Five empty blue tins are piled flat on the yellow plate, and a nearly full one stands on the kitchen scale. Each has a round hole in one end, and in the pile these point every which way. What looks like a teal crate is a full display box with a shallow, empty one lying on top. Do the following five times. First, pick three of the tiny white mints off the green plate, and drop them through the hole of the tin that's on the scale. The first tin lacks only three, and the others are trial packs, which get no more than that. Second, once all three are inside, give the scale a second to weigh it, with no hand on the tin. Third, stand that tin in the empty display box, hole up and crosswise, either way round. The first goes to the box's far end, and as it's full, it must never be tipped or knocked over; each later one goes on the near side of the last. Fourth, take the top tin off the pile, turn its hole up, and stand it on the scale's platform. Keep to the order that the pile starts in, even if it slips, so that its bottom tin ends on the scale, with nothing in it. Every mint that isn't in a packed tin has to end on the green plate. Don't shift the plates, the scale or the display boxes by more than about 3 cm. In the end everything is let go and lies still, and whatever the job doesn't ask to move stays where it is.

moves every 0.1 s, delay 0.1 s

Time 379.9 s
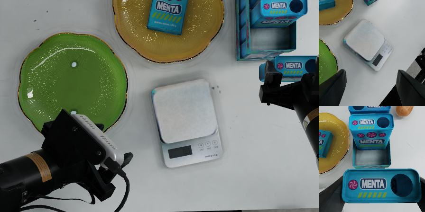C588 R553647269500577563600500501080 L478641236557580517569464438064

R501497502
hold
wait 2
R498502511500499499500
R497503522
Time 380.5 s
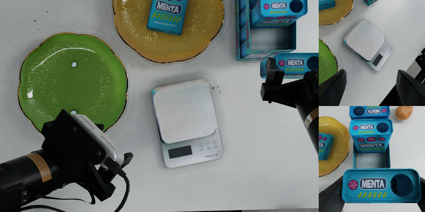C588 R553646270500577564600500501080 L478641236557580517569464438064

R496503527
R496502526
R496501521501499500500
R497500515
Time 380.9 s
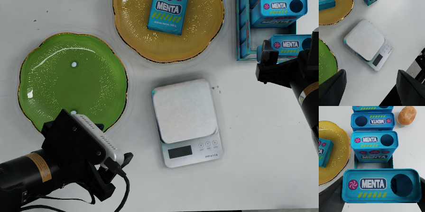C588 R552648279500577564600499502080 L478641236557580517569464438064

R498500512
R498500510
R498500509
R498500509
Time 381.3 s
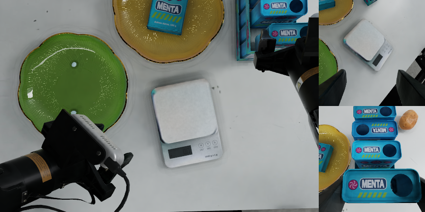C588 R551648283500577564600498502080 L478641236557580517569464438064

R498500509
R498499508
R497499507
R498499504
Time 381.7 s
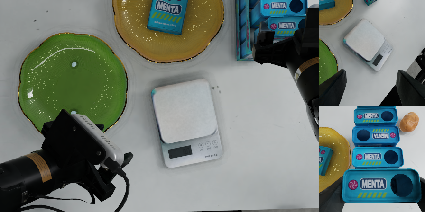C588 R551648285500577564600498502080 L478641236557580517569464438064

hold
hold
hold
R499502499
R498505499
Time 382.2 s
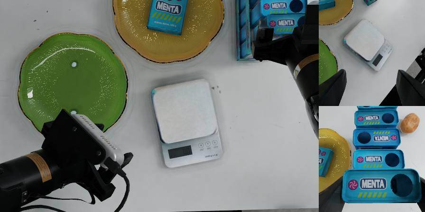C588 R550648286500576564600498502080 L478641236557580517569464438064

R499508500
R499511499
R500511498
R500511498
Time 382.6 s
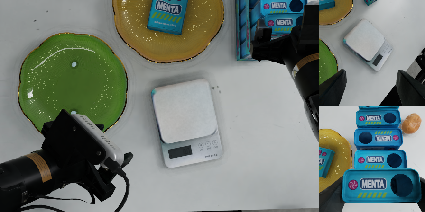C588 R550650286499576565600499503080 L478641236557580517569464438064

R501511498
R501510499
R501511499
R501511499
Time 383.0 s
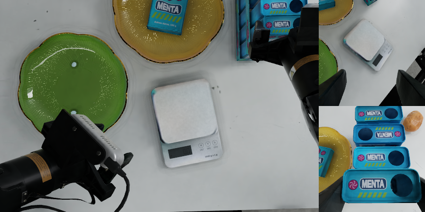C588 R550652286499576565600499503080 L478641236557580517569464438064

R501510498
R501510498
R501511498
R501510498
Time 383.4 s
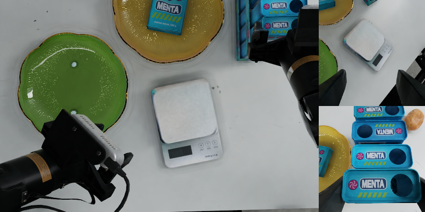C588 R550655286499576565600499503080 L478641236557580517569464438064

R501511498
R501511498
R501509498
R501507498
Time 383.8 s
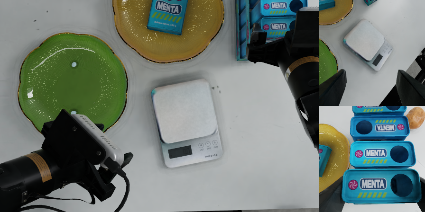C588 R550657286499576565600499503080 L478641236557580517569464438064

R501505498
R501504498
R501504498
R501504498
R501503498
